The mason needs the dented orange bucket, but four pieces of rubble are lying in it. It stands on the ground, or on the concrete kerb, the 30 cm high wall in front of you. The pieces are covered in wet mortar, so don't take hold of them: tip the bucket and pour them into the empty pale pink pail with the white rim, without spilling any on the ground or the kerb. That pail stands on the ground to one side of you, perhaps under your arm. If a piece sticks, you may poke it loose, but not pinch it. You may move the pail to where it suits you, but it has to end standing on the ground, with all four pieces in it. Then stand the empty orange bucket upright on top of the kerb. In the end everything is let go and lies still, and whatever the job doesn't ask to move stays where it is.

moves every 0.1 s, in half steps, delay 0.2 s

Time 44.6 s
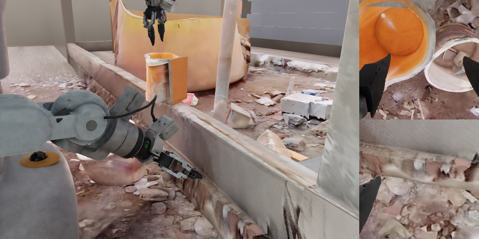C520 R507589407565560547559501419092e389532315 L481524532507599515458517411070e408395496

L503498511
L505496511
L505496511
L503496511
L505496511
L505496511
L505496511
L505496511
L505496511
L502498508
L500500506
hold
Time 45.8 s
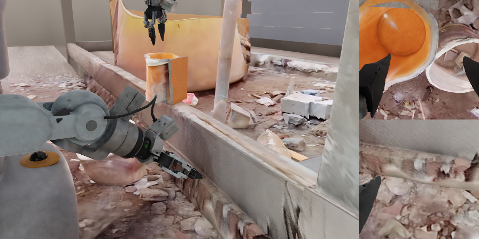C520 R507589407565560547559501419092e389532315 L482523533508598516458518411070e408395496

hold
hold
hold
hold
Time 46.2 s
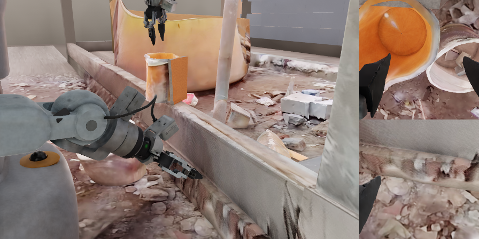C520 R507589407565560547559501419092e389532315 L482523533508598516459518411070e408396496

hold
hold
hold
hold
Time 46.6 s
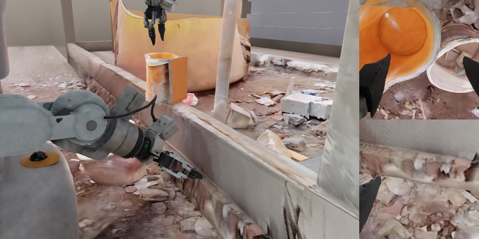C520 R507589407565560547559501419092e389532315 L482523533508598517459518411070e408396496

done
